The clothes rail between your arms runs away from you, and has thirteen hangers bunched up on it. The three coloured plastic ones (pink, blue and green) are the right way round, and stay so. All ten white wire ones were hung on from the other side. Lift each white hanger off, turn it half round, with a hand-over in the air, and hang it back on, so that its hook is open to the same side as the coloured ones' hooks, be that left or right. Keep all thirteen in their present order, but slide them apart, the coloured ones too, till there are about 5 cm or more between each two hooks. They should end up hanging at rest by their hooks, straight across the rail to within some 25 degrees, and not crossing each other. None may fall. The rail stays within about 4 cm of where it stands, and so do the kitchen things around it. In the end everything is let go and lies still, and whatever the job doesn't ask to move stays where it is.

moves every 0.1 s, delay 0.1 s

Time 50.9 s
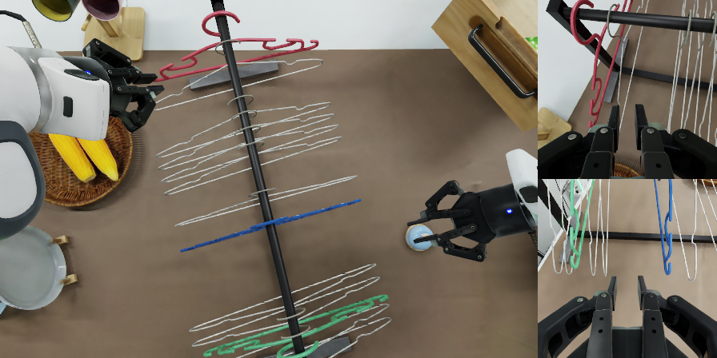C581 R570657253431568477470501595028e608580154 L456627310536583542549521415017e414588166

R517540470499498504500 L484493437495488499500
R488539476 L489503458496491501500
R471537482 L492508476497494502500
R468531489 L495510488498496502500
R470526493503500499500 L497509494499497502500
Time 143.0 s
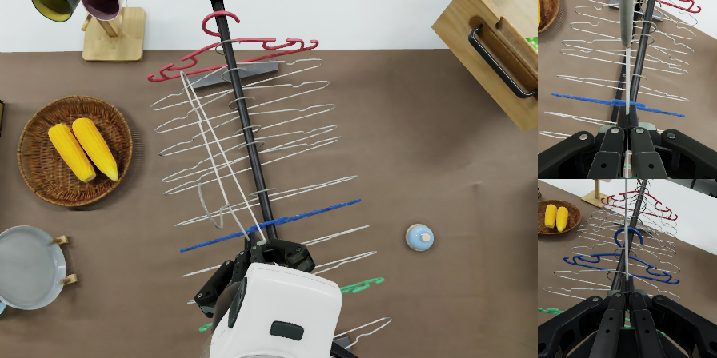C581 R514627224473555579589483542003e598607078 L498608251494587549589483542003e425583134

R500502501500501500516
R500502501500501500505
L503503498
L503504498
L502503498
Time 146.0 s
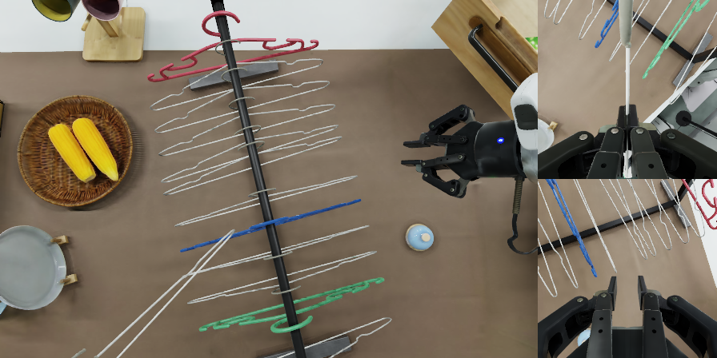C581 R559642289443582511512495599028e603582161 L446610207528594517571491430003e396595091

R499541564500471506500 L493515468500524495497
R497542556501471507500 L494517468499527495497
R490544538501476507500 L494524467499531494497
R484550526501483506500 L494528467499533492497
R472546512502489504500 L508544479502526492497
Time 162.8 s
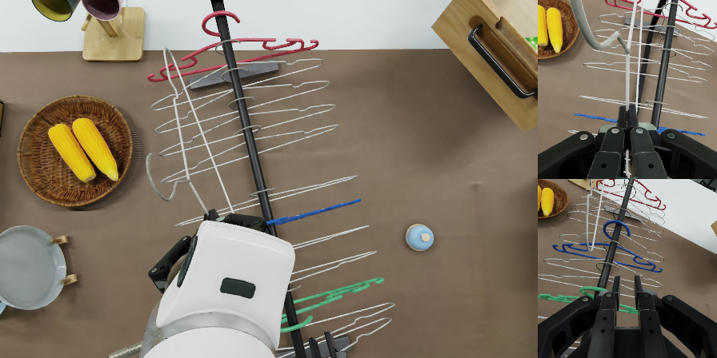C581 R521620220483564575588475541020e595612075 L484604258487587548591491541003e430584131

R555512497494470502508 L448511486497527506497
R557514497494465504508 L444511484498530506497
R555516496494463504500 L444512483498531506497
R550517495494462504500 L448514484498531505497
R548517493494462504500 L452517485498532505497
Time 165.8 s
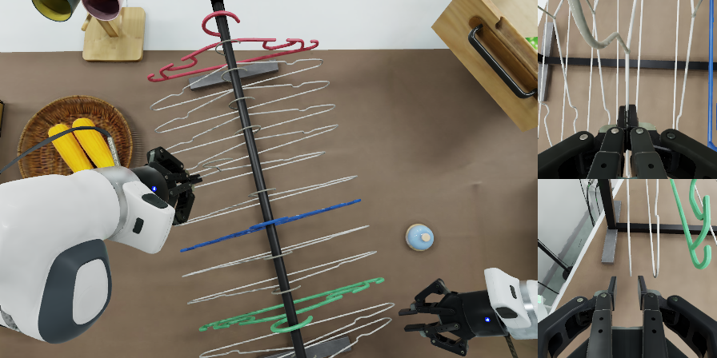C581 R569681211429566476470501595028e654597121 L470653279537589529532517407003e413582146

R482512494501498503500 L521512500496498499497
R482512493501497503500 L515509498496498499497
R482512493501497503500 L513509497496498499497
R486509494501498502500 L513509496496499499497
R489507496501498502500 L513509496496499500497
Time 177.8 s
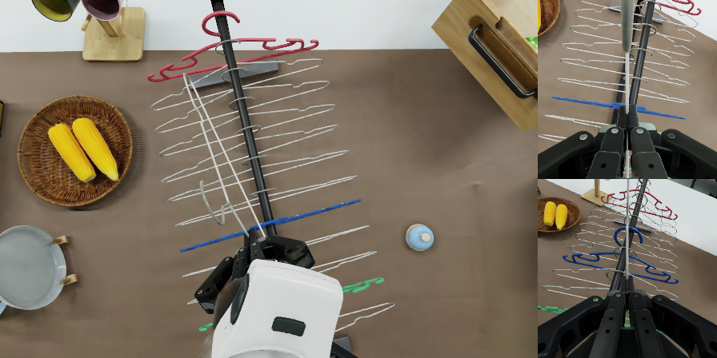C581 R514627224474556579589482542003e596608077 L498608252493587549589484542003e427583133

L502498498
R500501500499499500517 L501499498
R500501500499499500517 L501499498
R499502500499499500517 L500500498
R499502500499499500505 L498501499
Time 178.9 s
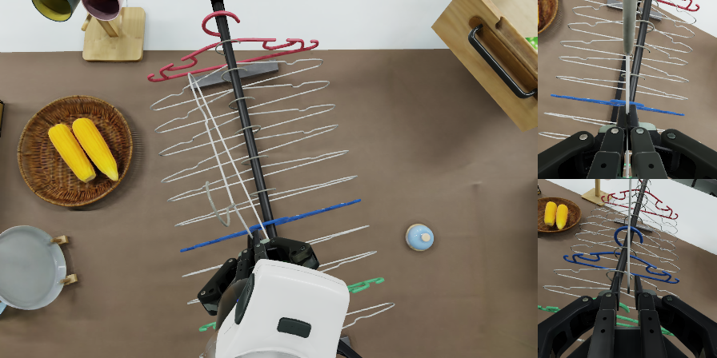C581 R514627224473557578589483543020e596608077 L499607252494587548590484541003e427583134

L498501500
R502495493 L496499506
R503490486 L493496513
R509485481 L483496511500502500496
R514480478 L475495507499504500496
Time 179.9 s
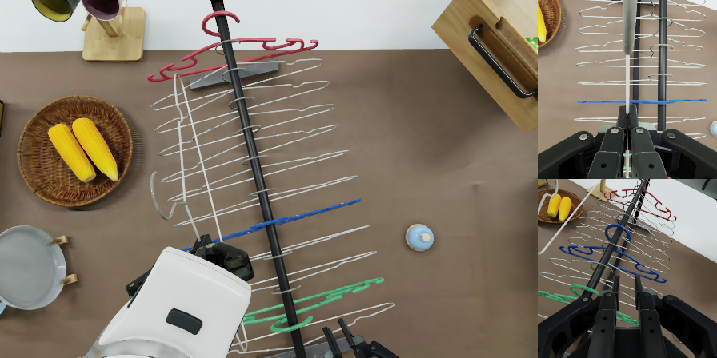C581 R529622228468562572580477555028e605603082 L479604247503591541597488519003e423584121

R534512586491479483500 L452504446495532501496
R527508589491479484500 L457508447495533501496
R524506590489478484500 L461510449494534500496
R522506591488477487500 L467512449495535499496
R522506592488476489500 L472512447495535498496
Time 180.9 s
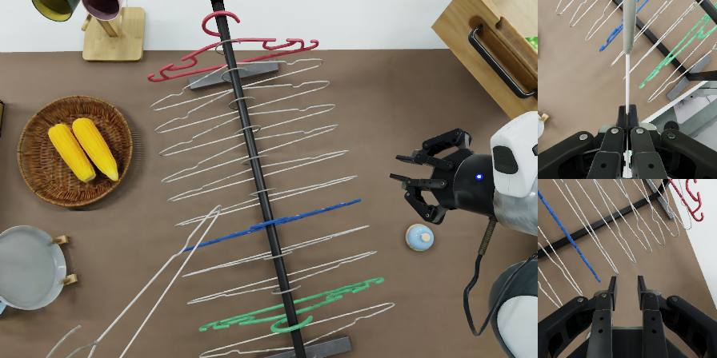C581 R554637283455585528527483595028e604580147 L449606210527595518582488444003e405593094

R507536589492466510500 L488522447497535496496
R503526570496475507500 L495517464497525497496
R503530566498477507500 L498519468497525496496
R502532559499477508500 L498521469497528495496
R497535544499481508500 L499528468497532494496
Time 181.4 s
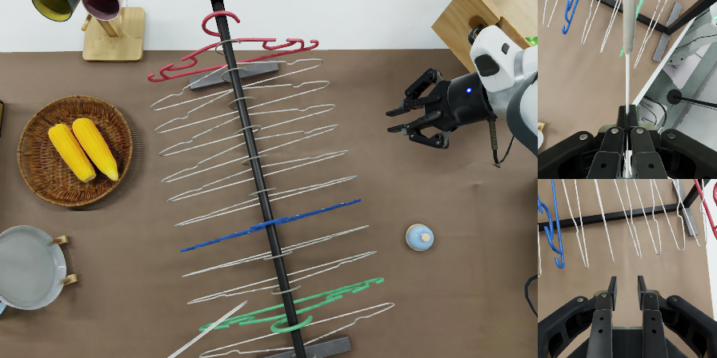C581 R558654307442581499492495600028e599594187 L443611194534594505556484419003e395598087

R493540533500487508500 L499533467497533492496
R481537520500493506500 L513549476499527493496
R471528509501497504500 L527564486501521494496
R470516504502499503500 L547570496504513495496
R473509504503501502500 L562571503506508497496
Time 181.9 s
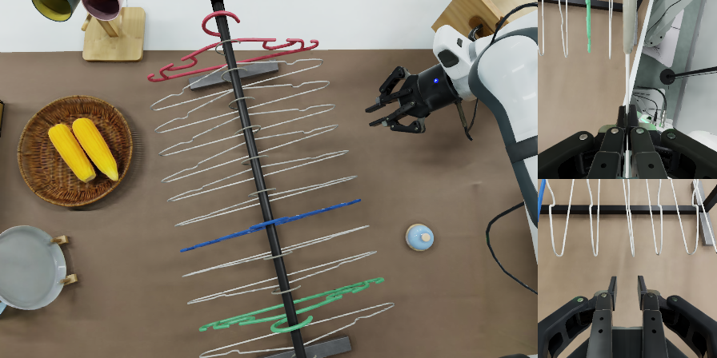C581 R553673314438577487477498597028e598611204 L445625187539592491524481405003e387602085

R477508503503502502500 L575560501508503499496
R481510502502503502500 L583550498509500500496
R483512502502503502500 L581539497508497500496
R483513502502503502500 L578534497507495500496
R485511502502503502500 L571530499505495500496
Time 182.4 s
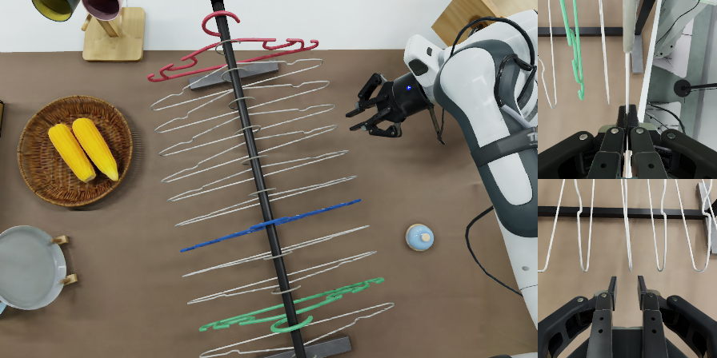C581 R545679313438578487475497597028e595612204 L471644187540592499520491402003e387603084

R487508502502503502500 L567528500504495500496
R488506502502503502500 L558525500503495500496
R490504502502503502500 L551523499503495500496
R490504503502503502500 L541520498502496500496
R490504503502503502500 L535517497502496500496
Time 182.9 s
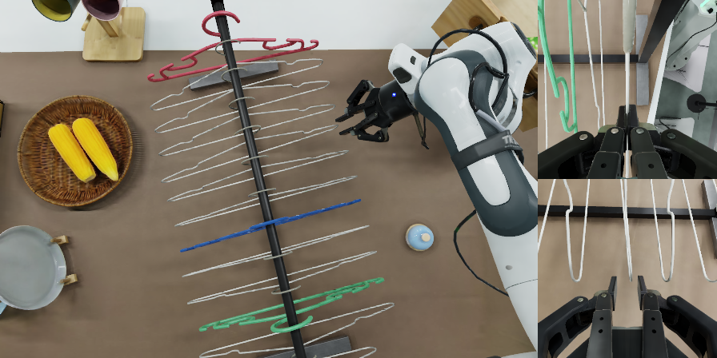C581 R541684313438578487475497597028e593612204 L492653188539592508524499403003e391598088

R490504503502503503500 L524512496501497499496
R490504503502503503500 L517508496500497499496
R492501504502503502500 L512505496499498499496
R495498504502503502500 L510504497
R496495504502503502500 L509504497
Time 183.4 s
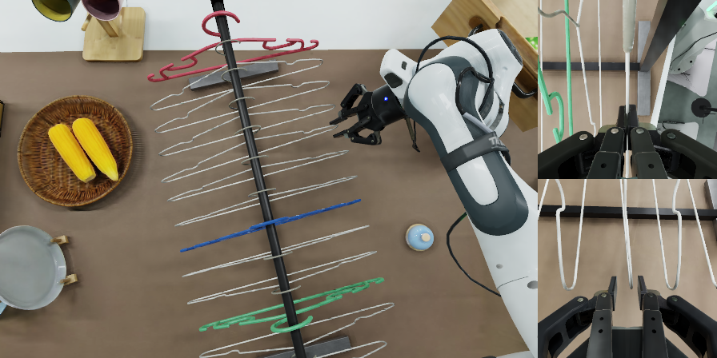C581 R538688312438577487475497597028e592613205 L497656188538592511525501403003e394597090

R497494504502503502500 L509504497
R497494504502503502500 L508504496
R498494504502503502500 L506503497
R498495502501503502500 L503502499
R500495500
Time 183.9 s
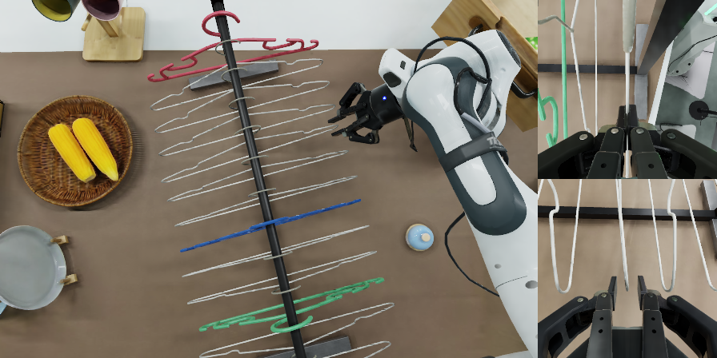C581 R537688313437577489476495597028e592613204 L499657187539592511526500404003e393596090

R501495498
R501495498
R501496498
R501498499
hold
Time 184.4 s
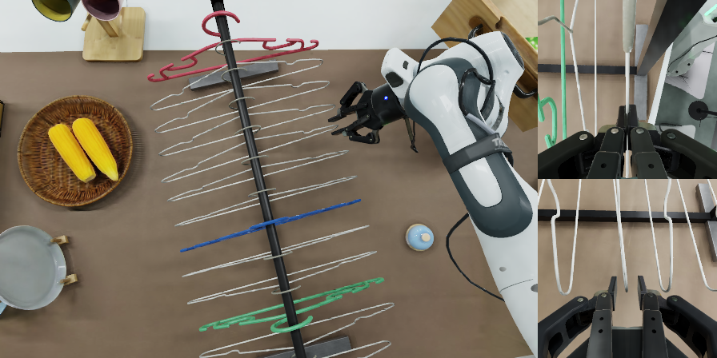C581 R537686313436576490478495597028e592611204 L499657187539592510527500404003e394596091

hold
hold
hold
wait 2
R500501501500500499472 L504501501500500499496
R500501501500500499472 L510503502500500498496
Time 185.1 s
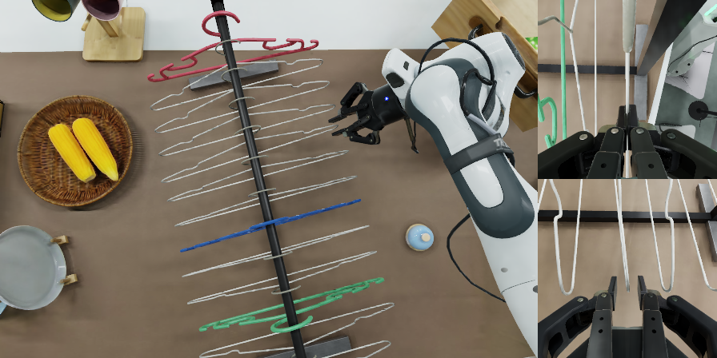C581 R538686313436576490478495597027e592611203 L499657187539591510527500404003e394596091

R500501501500500499473 L514507503500500497496
R500501501500500499489 L517512503
L517516503
L516517503
L513517502
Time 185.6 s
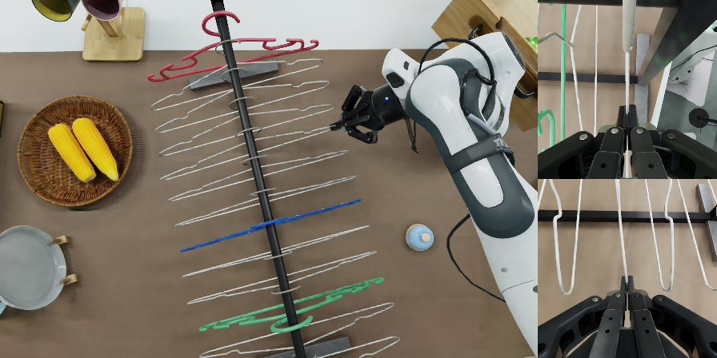C581 R538686313436576490478495597004e592611203 L503658188542590512528499404003e395594093

L511517501
R500496501 L509517500
R501492501 L507517500
R502487501 L505517499
R502484501 L504517499
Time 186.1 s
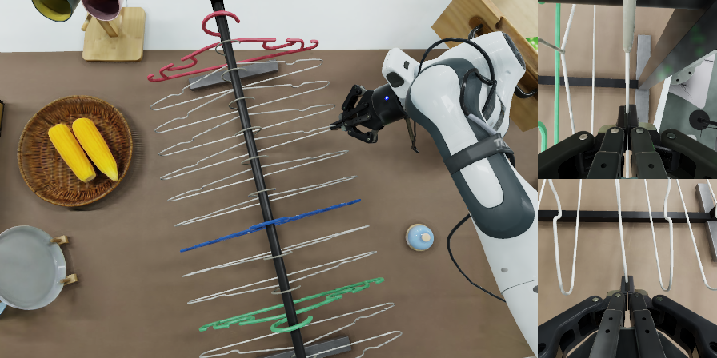C581 R538686313436576490478495597004e592611203 L506663189542590511528499404003e397592096

R503482500 L503513498
R504481498 L502509498
R504485496 L502505498
R504489494 L502504499
R504493494 L502503499
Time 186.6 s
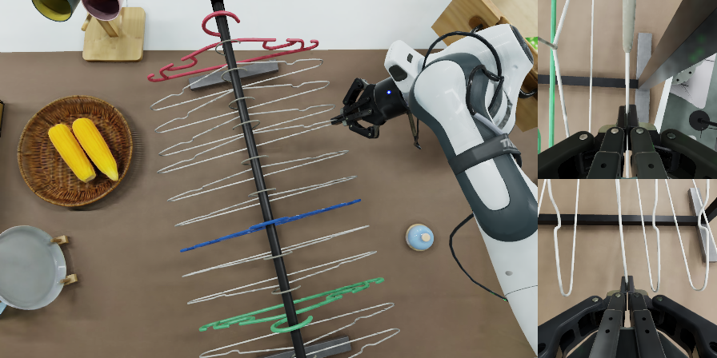C581 R537681315436577492479493598004e593611203 L507666189541590511529499404003e398591097

R504495494 L502503499
R504495494 L501503499
R504495494 L501502500
R504495496
R503496497
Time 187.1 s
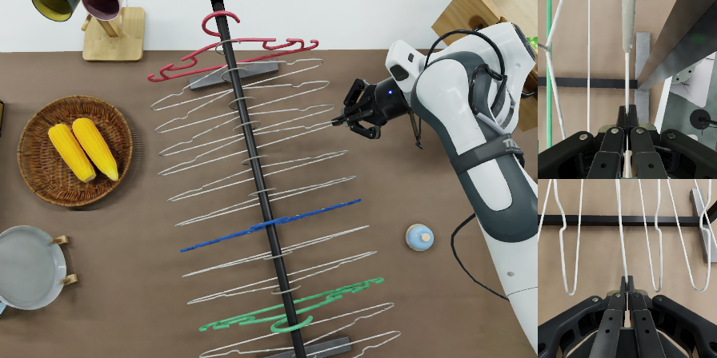C581 R538681314437577490478494597004e593610203 L507667189542590511527499404003e398591098

R502498498
hold
hold
hold
hold
R504497501498499500497 L500499500500500500514
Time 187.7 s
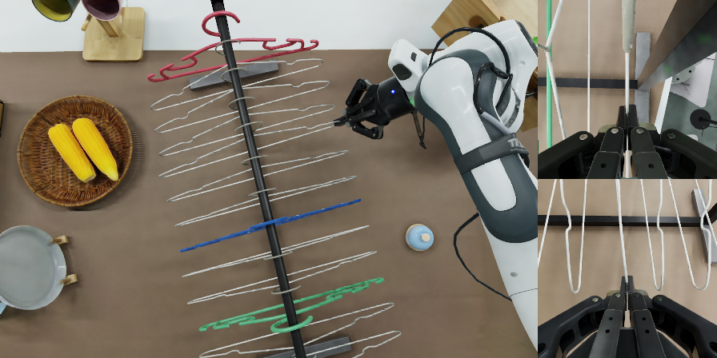C581 R539680313437577490478495597004e593610203 L507667189542590511527499404003e398591098

R508493503497498500497 L500499500500500500514
R515489507497498500497 L500499500500500500514
R520487512
R526485515501500498497 L497492499
R530482515503501496497 L493485498
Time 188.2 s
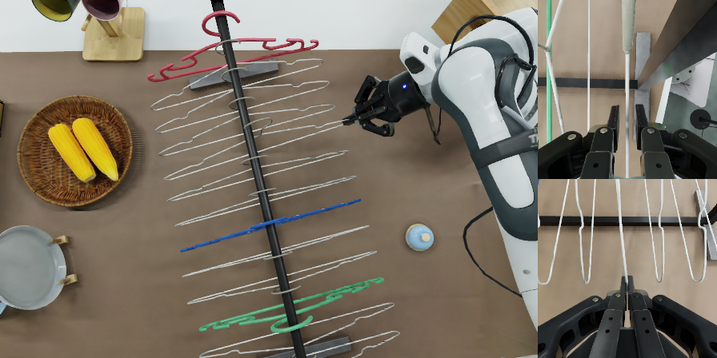C581 R544675313437577486476498597004e595611204 L507667189542590511527499404017e398591097

R534476513505502494497 L487473496
R537470511506503492497 L481463494
R547460509506504491497 L472451494
R555451508505505490497 L466443495500498502500
R564449503504506492497 L455435503501491502500
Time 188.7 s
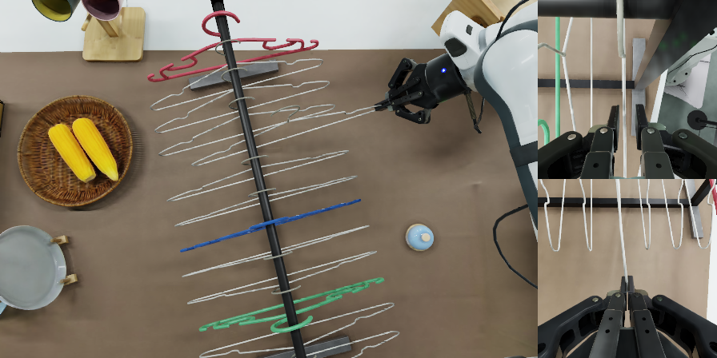C581 R559665318444583493479494598004e599609203 L505657187544589510526498403017e395594093

R569451499503507495497 L446431510501484502500
R569453493502508497497 L441433519500475502500
R567453489501509499497 L440437524500469502500
R559448482500510500497 L445446528499466502536
R551443476500510500497 L450453530499464502536
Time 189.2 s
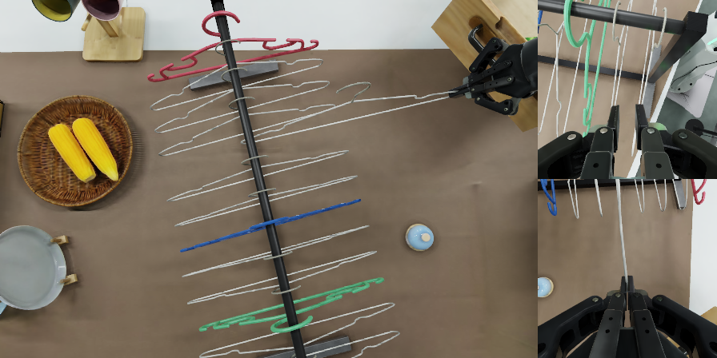C581 R587645316450586502490492599004e606604198 L489632192543588521545499411018e393601084

R532440466499515502497 L455459532499463501535
R515439458499519503497 L459461533498462501522
R491450449499524506497 L466464533498462501510
R474463442499528508497 L472465533498462501500
R458484438501530509497 L483466534498462502500
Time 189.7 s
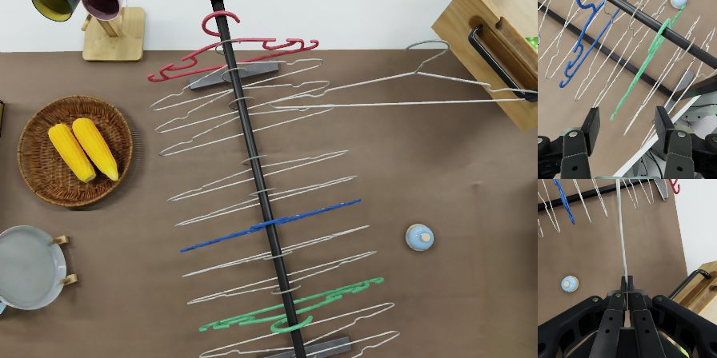C581 R600621304450586512513493599004e610592183 L476616203534586538578497437054e403603079

R448503432502531510497 L492467535498462502500
R438528423502529510497 L504469535498462501500
R432559414499527510497 L512470536497461501500
R426582412498525508497 L519471536497461500500
R421593411498525506497e499509377 L523471536497461500500
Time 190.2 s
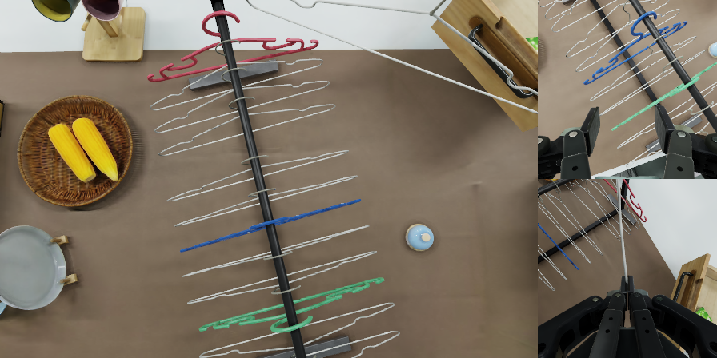C581 R584599289451576542548483586004e608579145 L479605213517585550597494476054e419600084

R421594409498524503497e493518386 L526470537498462500500
R429591410499523500497 L529469538498462499500
R444578419501524498497 L531469541499461499500
R453547431507525497497 L533467544499461498500
R454520439510525497497 L531468551499464498500
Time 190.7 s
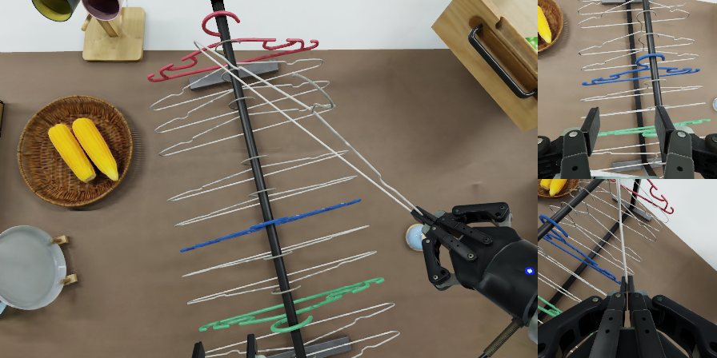C581 R551621259461575553570486570004e606584110 L493599225495585552598493520054e436594101

R452508443512524497497 L526468552500469497500
R471502464510518498497 L514469543500477496500
R470502467510517498497 L499477535500484496500
R465502467510518498497 L489486528501489497500
R458502466509518497497 L485501521501492498500
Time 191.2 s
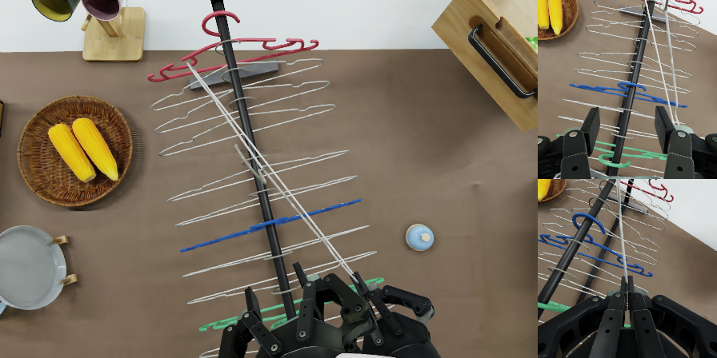C581 R532626238478571567584479550004e596597088 L504595242483586548589492545054e448592127

R455503463508517496497 L483513517501493500500
R467498472507514497497 L485518517501494500500
R476493481506511498497 L485521518502495500500
R488490493504507499497e486512494 L485520517502496500500
R494490500502504499497e492502501 L485518515502496500500
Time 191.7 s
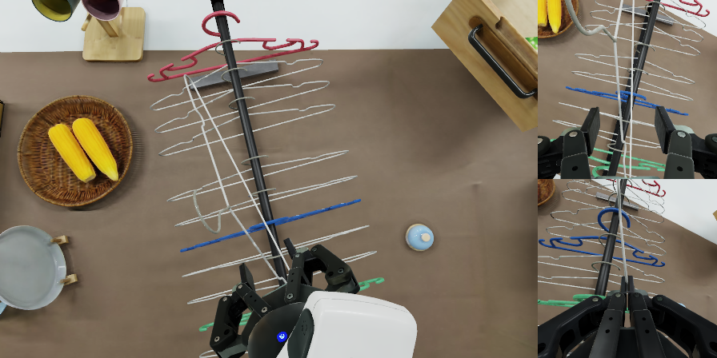C581 R518630225493567574590473533004e586609078 L502601247483587546587492548054e448592130

R496490504 L484515514502496501500
R495492505 L484513513503496501500
R495492505 L485507511503496501500
R494492504 L486501508503496501500
R494493504 L487497506503496501500
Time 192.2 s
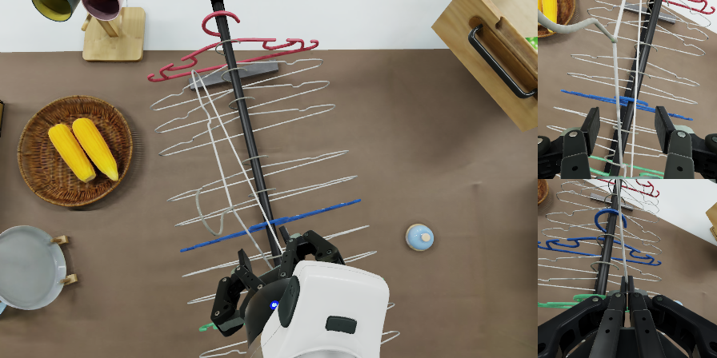C581 R518629225496565575591471530004e585610077 L501608250483587546588492548054e448591128

R495496503 L487495505503496501500
R496499502 L487494505503496501500
R498501501 L487494505503496501500
L490496504502496500500
L494498503
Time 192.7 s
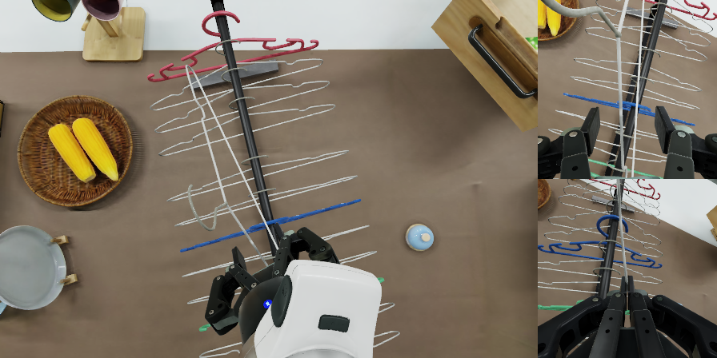C581 R516627226495566575591472531004e584609079 L499607251481586548587492549054e447591128

L498500501
hold
hold
hold
hold
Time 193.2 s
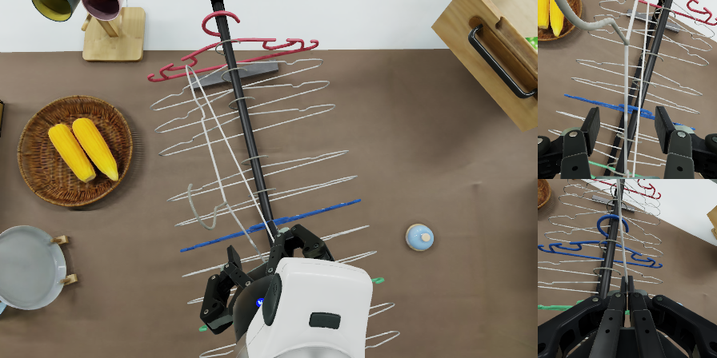C581 R516627226495566575591472531004e584609079 L498607252481586548586491551054e446591128

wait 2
L499498500500501499476
L498497500499501498476
L498498500499501498460
L498499500499501499463
L499500500499501499470
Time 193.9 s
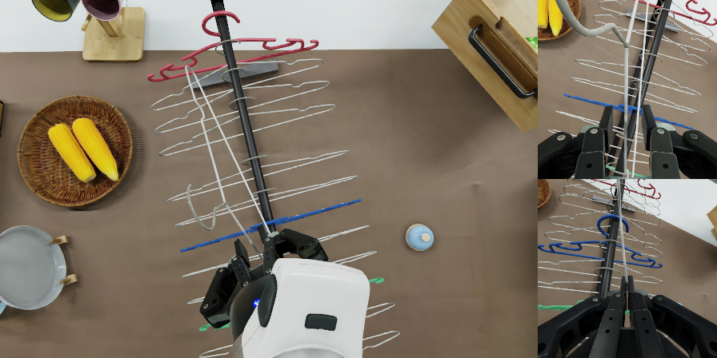C581 R516627226495566575591472531004e584609079 L497606252482586548586490551023e446590128

L500500500500501500483
hold
hold
hold
hold
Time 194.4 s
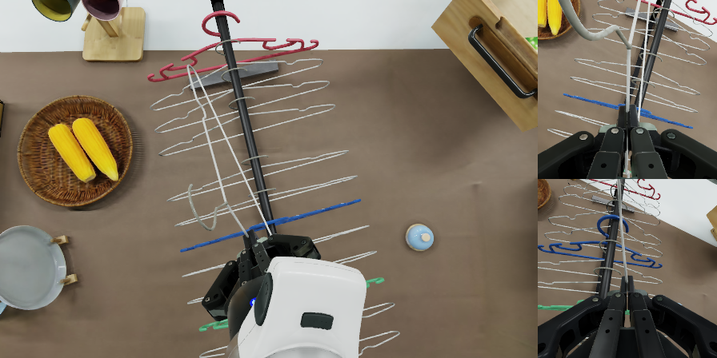C581 R516627225495566575591472531004e584609079 L497606252482586547586490551003e445590128

hold
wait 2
R500500500500499501517
R500500500500499501516
R500500500500499501516
R500500499500499501505
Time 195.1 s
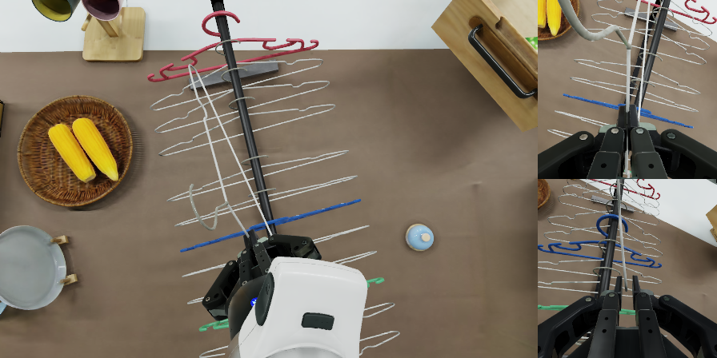C581 R517627226495566575591472531017e584609079 L497606252483586548586490550003e445590128

hold
hold
hold
hold
hold
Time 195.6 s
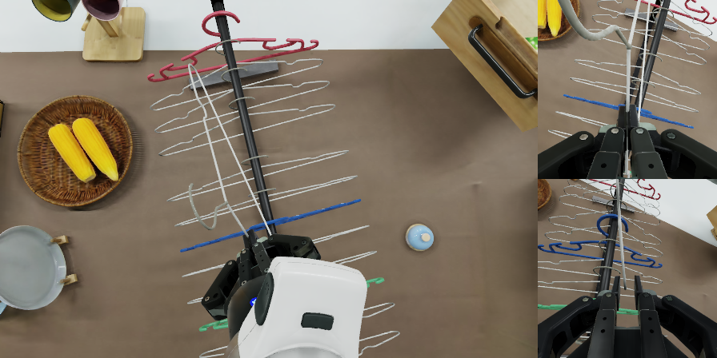C581 R517627225494565575591472531020e585609078 L497606252482586548586490550003e445590128

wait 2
R499498498 L497498506
R499496495 L494495513
R500492491 L483495518499502500497
R500489487 L474495522499504501497
R501488484 L457498518497512503497
R502487482 L443502513496520505497
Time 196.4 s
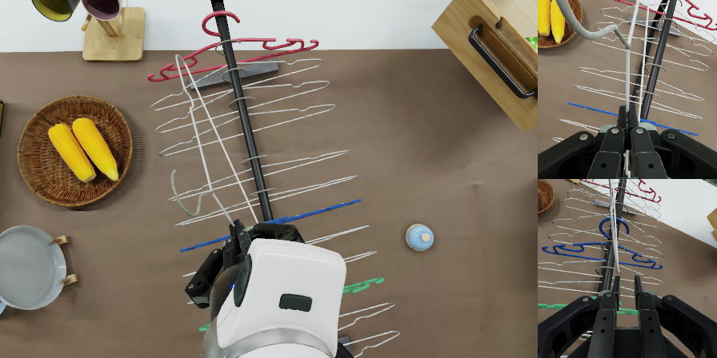C581 R516625224493565576591473532020e587610077 L491605256481586548587492549003e444590128

R505486484498500498508 L437508505495527506497
R508484488498499498508 L439515500494531507497
R516485495498496498508 L444520497494533507497
R523487501497492498500 L447521496495534508497
R532492507496489499500 L450521495497533509497
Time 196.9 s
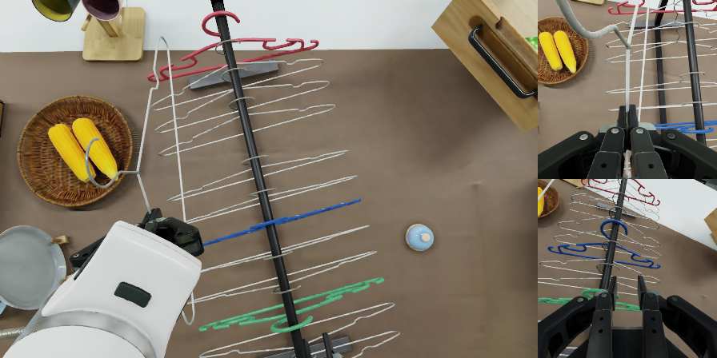C581 R520619220490564576590474534028e592611075 L464604258492587548599502512003e432586120

R537497511495486499500 L453520495498533509497
R537500516495484500500 L458521496499533510497
R535502520496482501500 L461523498500534509497
R533504523496482501500 L466526501501534509497
R531504525496482501500 L469528503501534508497
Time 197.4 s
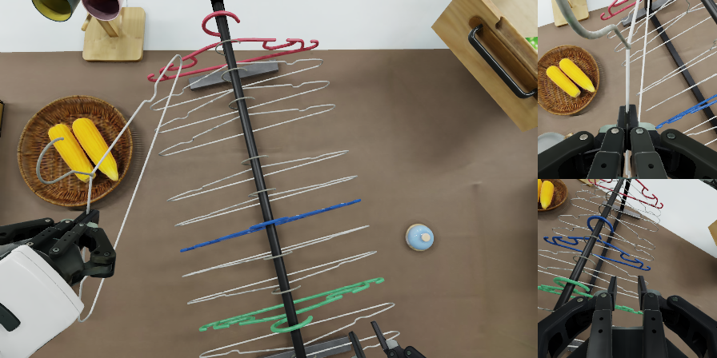C581 R534616225478566571584476548028e602607077 L445608258502587549596512475003e425586113

R529504527496483500500 L472531504500534506497
R528502529497483500500 L475533505499535505497
R527501531497483501540 L477537506499535503497
R527501532497484501540 L479540507499536502497
R526500533497484501540 L490552514498535501497
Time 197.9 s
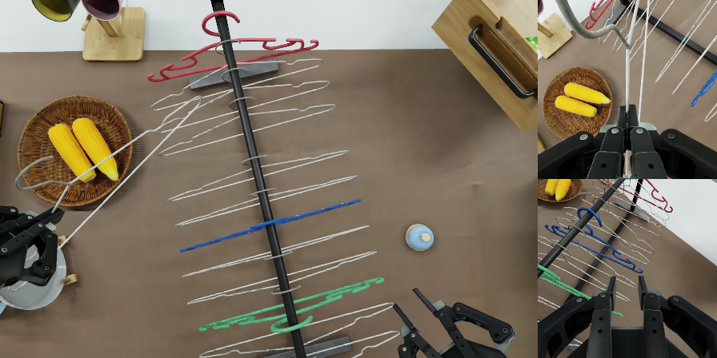C581 R548617234463568563574480564036e614600085 L430615260517587547576519438003e417585113

R525498535498484501540e525474541 L501562520498533501497
R524496536498484500534 L525569534498527501497
R524495537497484500522 L543571545498522501497
R523495537497485500510 L562563551498518501497
R523495536497485500500 L572555553497517501497
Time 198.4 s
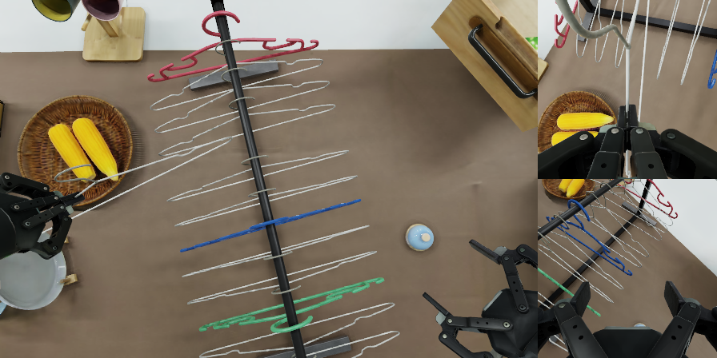C581 R561618246451568555562484576088e623593097 L430634269531587539551520416003e410583123

R520495533497486499500 L578543550497514501497
R517495530497488499500 L580535548498512501497
R513495525497489499500 L577530542498509501497
R510495522498491499500 L574530536498507501497
R506495517498492499500 L564528528497504501497
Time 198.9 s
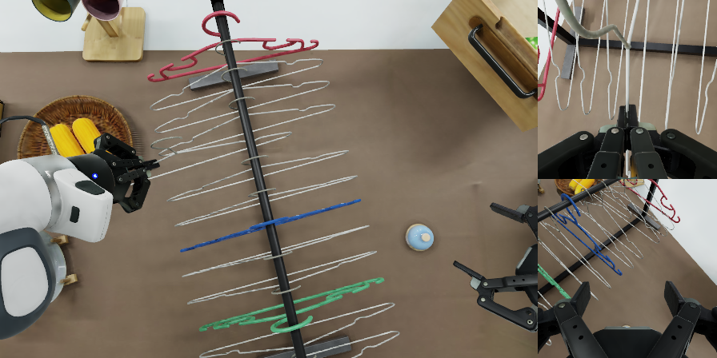C581 R569618256444568547553486584088e626587109 L454648285536587534538520410003e412582144

R504495513498494498500 L555526522497502501497
R501495508498495498500 L544523517497500502497
R500495505499496498500 L537520513497500502497
R499496503499496499500 L527516508497500502497
R499496502499497499500 L520512505497500502497
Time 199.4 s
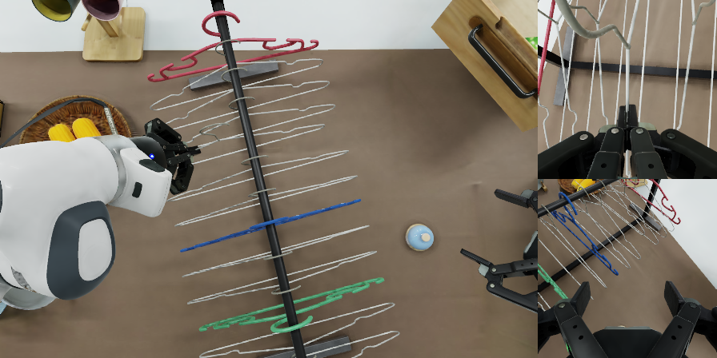C581 R571617260442569544550487586088e626585113 L469654292538586533536520409003e414584155

R500496502499497499500 L515510502497500502497
R500496502499497499500 L513509501497500502497
R500497502 L513510500497500502497
R500498502 L513511499497500502497
L512510499497500502497
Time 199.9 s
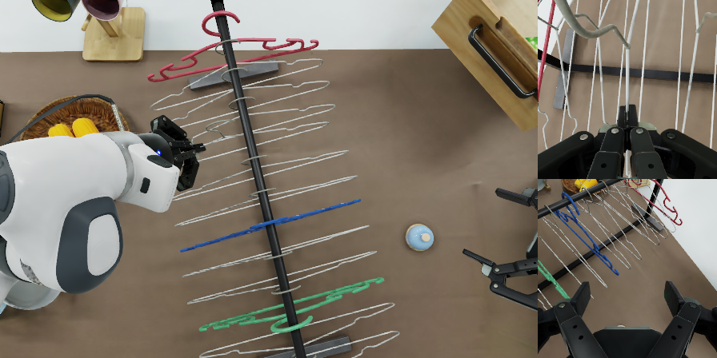C581 R571616260442569542547487587088e626585114 L471655293537587533536519409003e415585158

L508507499
L503503500
hold
L498499498
L498498497
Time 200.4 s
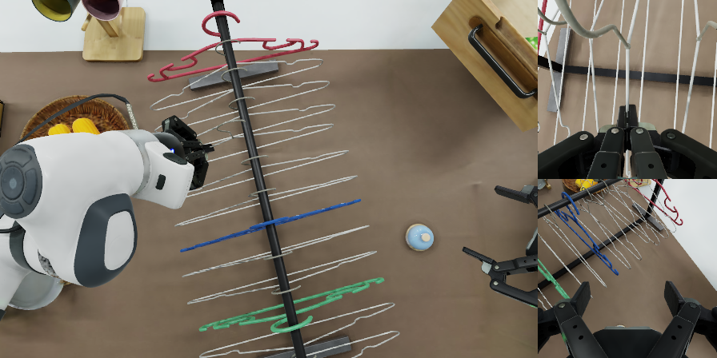C581 R570616260442570542547487587088e625585115 L474657294536588531536518408003e415586160

L498499498
L498499498
L498500498
L498500498
L498500498
L498500499
L498500499
L504502500501500498497
L510505501502500497497
L515509503502500497497
R500502499 L520512504502500496497
